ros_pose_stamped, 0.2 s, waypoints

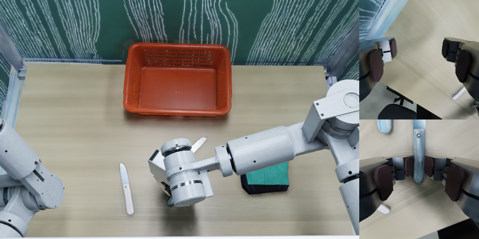R 331 -31 8, 0 0 -100, -60 -80 0, 28. L 374 436 115, 0 1 -100, 64 -77 -1, 102. Camera 64 -37 1216, 40 0 -92, -1 -100 0
right_pose: {position: {x: 0.3313, y: -0.0306, z: 0.0078}, orientation: {x: 0.948, y: -0.319, z: -0.002, w: 0.000}}
right_gripper: {position: 0.0280}
left_pose: {position: {x: 0.3736, y: 0.4357, z: 0.1154}, orientation: {x: -0.940, y: -0.341, z: -0.001, w: 0.003}}
left_gripper: {position: 0.1020}

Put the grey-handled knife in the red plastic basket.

right_pose: {position: {x: 0.3310, y: -0.0306, z: 0.0049}, orientation: {x: 0.947, y: -0.320, z: -0.004, w: -0.002}}
right_gripper: {position: 0.0205}
left_pose: {position: {x: 0.3737, y: 0.4357, z: 0.1154}, orientation: {x: -0.940, y: -0.341, z: -0.001, w: 0.003}}
